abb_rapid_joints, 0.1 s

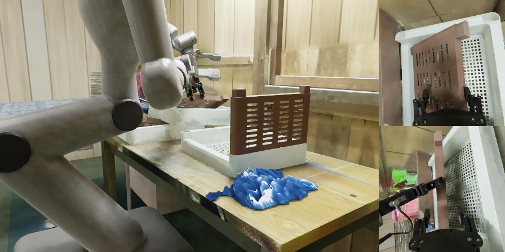R joints 6 13 -55 -108 91 -1 -37, 362 159 213, 59 67 -44, -10 -48 -87, 55. L joints -94 46 119 -108 -136 21 65, 446 235 200, 39 21 -90, -5 -97 -25, 70. Camera -290 -981 324, 48 85 -20, 87 -49 -1
T_ROB_R: MoveAbsJ [6.5,13.2,-55.1,-107.7,90.9,-0.9,-37.0], vmax, fine, tool0;
T_ROB_R: g_MoveTo 55.3;
T_ROB_L: MoveAbsJ [-93.6,45.9,119.1,-107.6,-135.8,20.8,64.7], vmax, fine, tool0;
T_ROB_L: g_MoveTo 70.4;

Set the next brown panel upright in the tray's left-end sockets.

T_ROB_R: MoveAbsJ [6.5,13.1,-55.3,-107.3,90.8,-0.8,-36.8], vmax, fine, tool0;
T_ROB_R: g_MoveTo 55.5;
T_ROB_L: MoveAbsJ [-93.9,46.4,119.5,-107.3,-135.8,21.0,65.7], vmax, fine, tool0;
